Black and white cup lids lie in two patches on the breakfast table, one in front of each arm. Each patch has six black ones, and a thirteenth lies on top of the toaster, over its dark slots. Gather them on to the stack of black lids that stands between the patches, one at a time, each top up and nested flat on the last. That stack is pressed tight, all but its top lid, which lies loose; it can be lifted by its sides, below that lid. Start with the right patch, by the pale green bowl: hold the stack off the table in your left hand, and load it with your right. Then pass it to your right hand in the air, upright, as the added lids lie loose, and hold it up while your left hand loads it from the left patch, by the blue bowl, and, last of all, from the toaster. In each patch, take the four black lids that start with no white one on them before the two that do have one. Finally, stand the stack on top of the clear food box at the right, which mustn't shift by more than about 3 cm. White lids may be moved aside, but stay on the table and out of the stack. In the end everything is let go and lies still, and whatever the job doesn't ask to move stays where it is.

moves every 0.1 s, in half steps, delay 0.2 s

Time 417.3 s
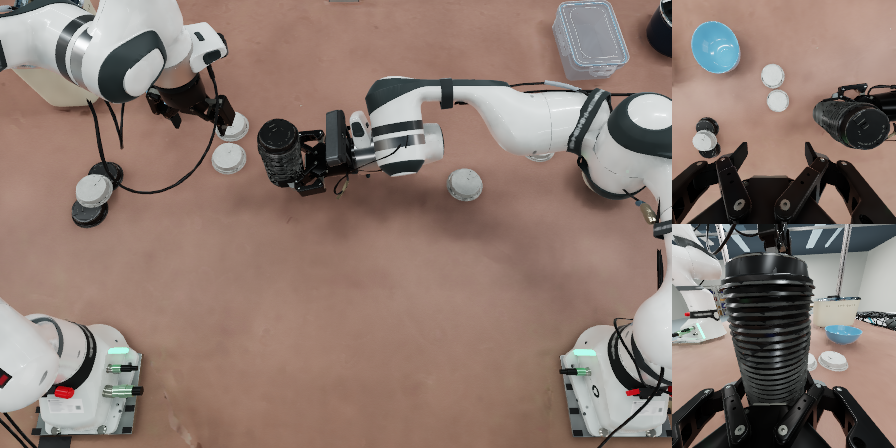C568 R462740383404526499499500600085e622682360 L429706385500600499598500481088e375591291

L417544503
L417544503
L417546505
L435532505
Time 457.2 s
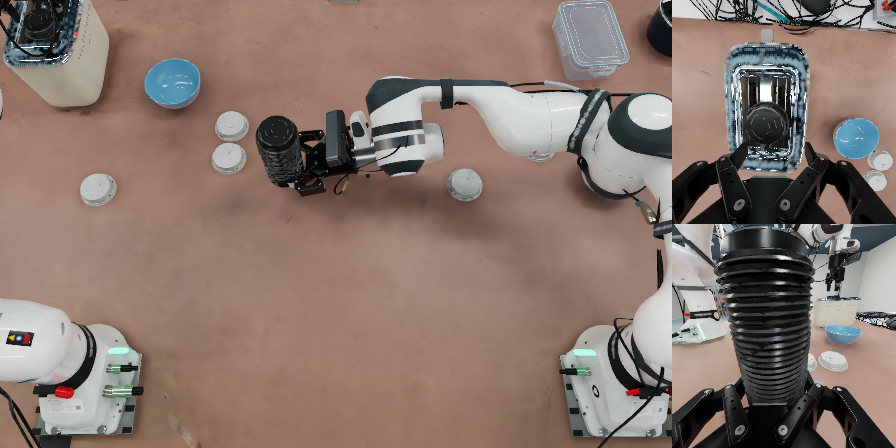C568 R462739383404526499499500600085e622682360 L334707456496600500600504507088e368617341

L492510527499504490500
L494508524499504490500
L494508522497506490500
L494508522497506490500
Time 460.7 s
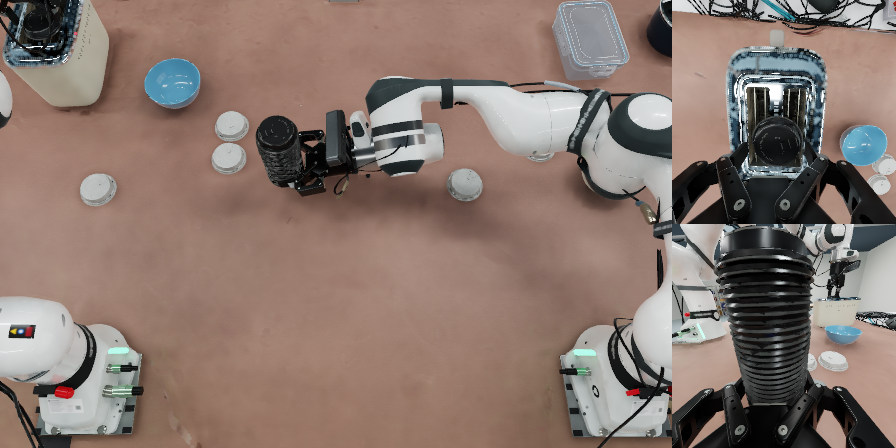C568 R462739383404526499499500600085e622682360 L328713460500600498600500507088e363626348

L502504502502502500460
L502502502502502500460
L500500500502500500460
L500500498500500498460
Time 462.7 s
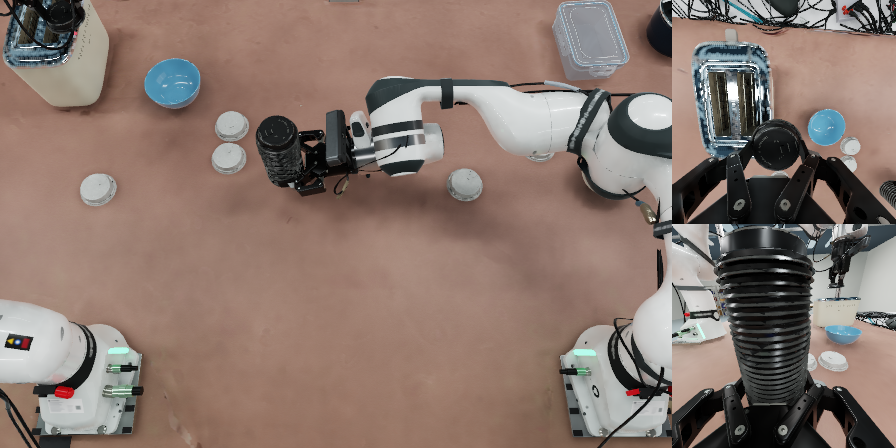C568 R462739383404526499499500600085e622682360 L352700452503600500600497504074e371611335

L549484444500496506490
L553482444500496506490
L555482442500496506490
L563482441499496508490
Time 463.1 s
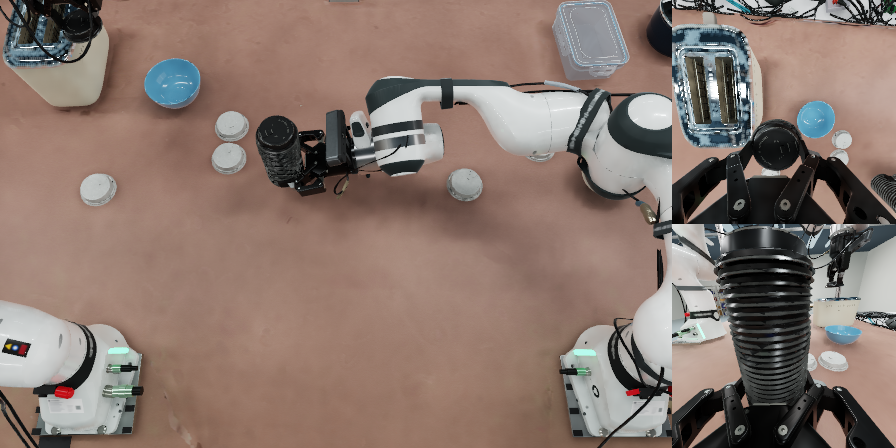C568 R462739383404526499499500600085e622682360 L363700445503600500600497504074e374606329

L552482448501496508490
L556482448501496508490
L557480446501496506490
L565480443501496506490
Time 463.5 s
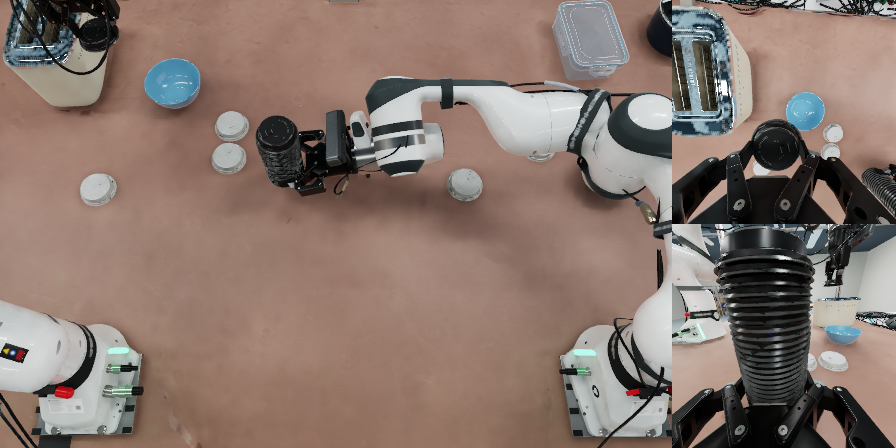C568 R462739383404526499499500600085e622682360 L373699439503600499600497504074e376602323

L550480452501496506490
L554480450501496506490
L556482450503496506490
L563482447503496508490
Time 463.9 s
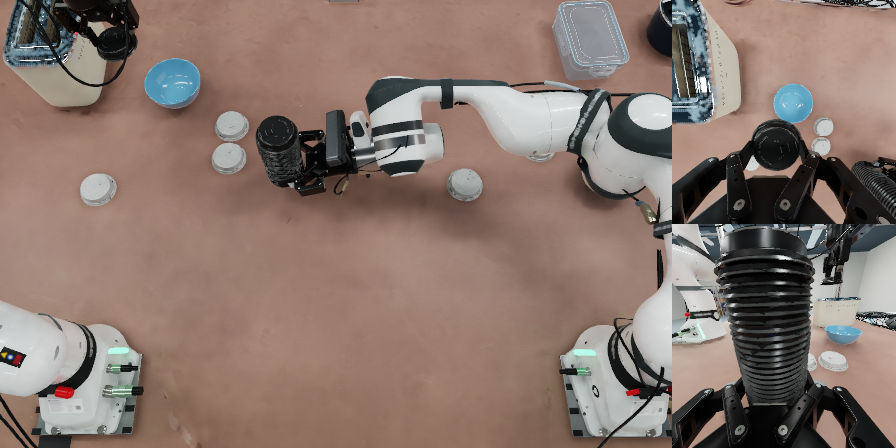C568 R462739383404526499499500600085e622682360 L384699432503600499600497505074e377599318

L550482454503496508490
L554480452503498508490
L554480452503498506490
L562480451503496506490
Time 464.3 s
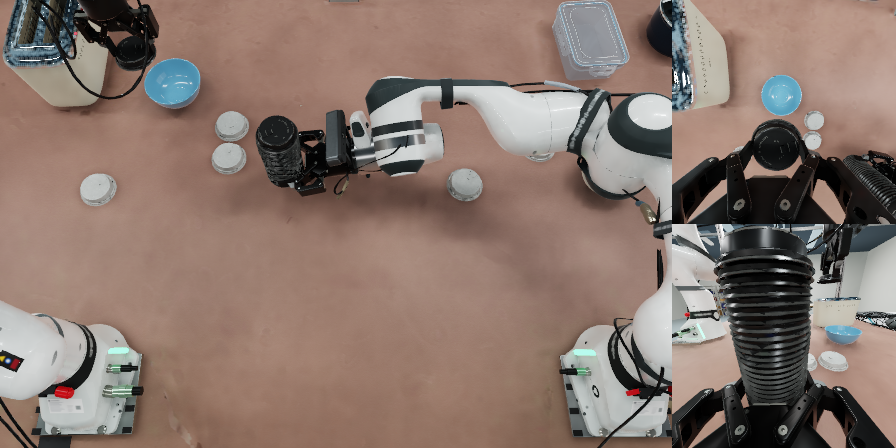C568 R462739383404526499499500600085e622682360 L395698426503600499600497505074e378597313

L548480458503496506490
L552480458503496506490
L554480456503496506490
L562480453503496508490
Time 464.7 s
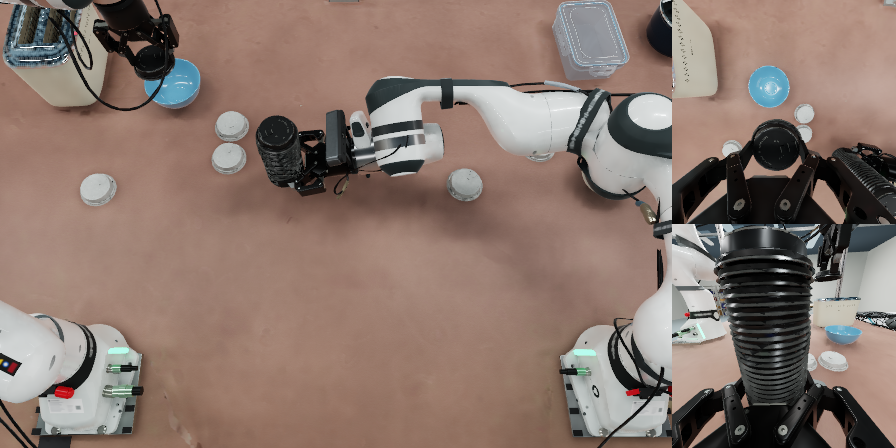C568 R462739383404526499499500600085e622682360 L404698420503600498600497505074e379595309

L549480460503498508490
L551480460505498508490
L554480458505496506490
L560480455505496506490
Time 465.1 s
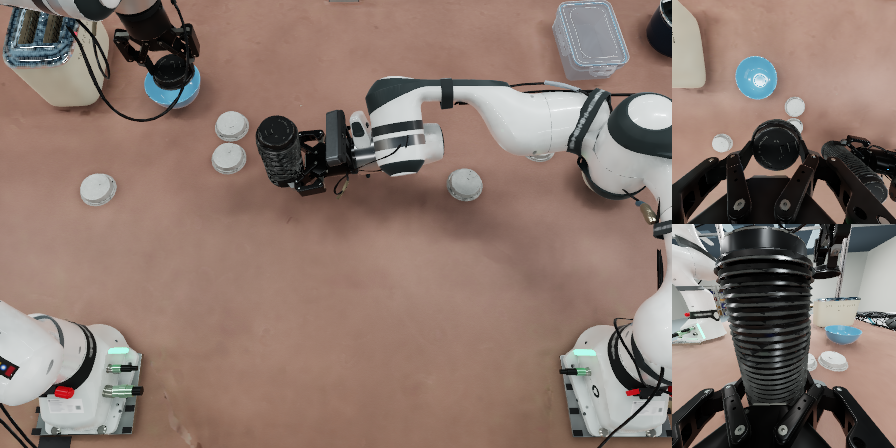C568 R462739383404526499499500600085e622682360 L416697413503600498600497505074e380594306

L547480462505496506490
L549480462505496506490
L553480462505496506490
L560480459505496506490
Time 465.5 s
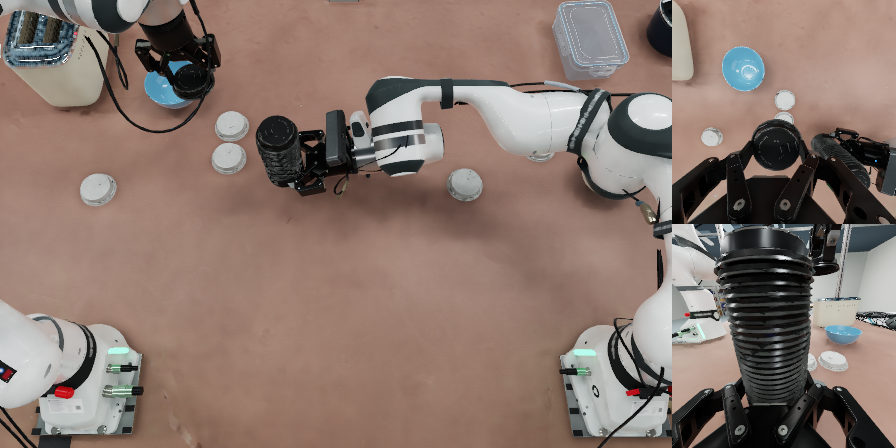C568 R462739383404526499499500600085e622682360 L427697407503600498600497505074e381594303

L549482466505496506490
L551484464505498506490
L553484462505496506490
L562486459505496506490
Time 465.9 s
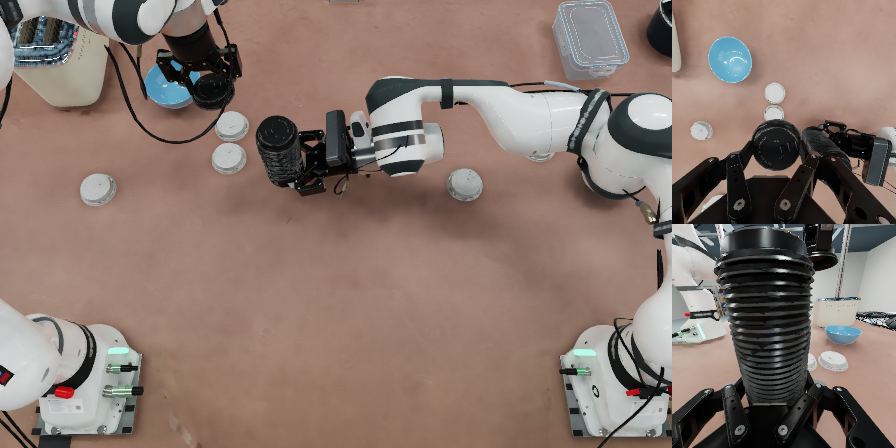C568 R462739383404526499499500600085e622682360 L437697401503600497600497505074e382593302

L549484468505496506490
L551488466505496506490
L553492468505496506490
L559494467505496506490
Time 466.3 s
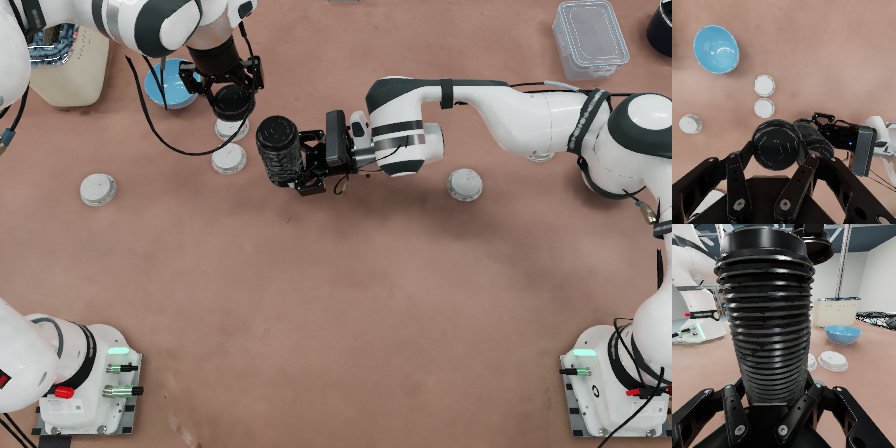C568 R462739383404526499499500600085e622682360 L448697394503600497600498505074e383593301

L552496474505496506490
L546502480507496507490
L537508489507496507490
L533512495505496506490
